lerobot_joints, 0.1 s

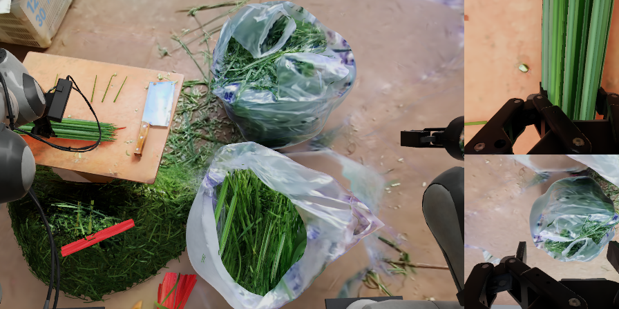R joints -3 -63 -7 -160 -2 126 -7, 351 -433 791, 48 2 -88, -2 100 1, 88. L joints -15 36 24 -113 -25 144 -56, 599 484 410, -1 0 -100, -99 13 1, 50. Camera 38 -48 1460, 39 -1 -92, -3 -100 -1
{"right_j1.pos": -3.2, "right_j2.pos": -62.8, "right_j3.pos": -6.5, "right_j4.pos": -160.3, "right_j5.pos": -1.8, "right_j6.pos": 125.6, "right_j7.pos": -6.9, "right_grip.pos": 100, "left_j1.pos": -15.2, "left_j2.pos": 36.3, "left_j3.pos": 24.2, "left_j4.pos": -113.2, "left_j5.pos": -25.0, "left_j6.pos": 144.3, "left_j7.pos": -55.8, "left_grip.pos": 57}

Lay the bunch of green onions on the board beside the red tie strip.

{"right_j1.pos": -3.2, "right_j2.pos": -62.8, "right_j3.pos": -6.5, "right_j4.pos": -160.3, "right_j5.pos": -1.8, "right_j6.pos": 125.6, "right_j7.pos": -6.9, "right_grip.pos": 100, "left_j1.pos": -15.2, "left_j2.pos": 36.3, "left_j3.pos": 24.2, "left_j4.pos": -113.2, "left_j5.pos": -25.1, "left_j6.pos": 144.3, "left_j7.pos": -55.8, "left_grip.pos": 95}
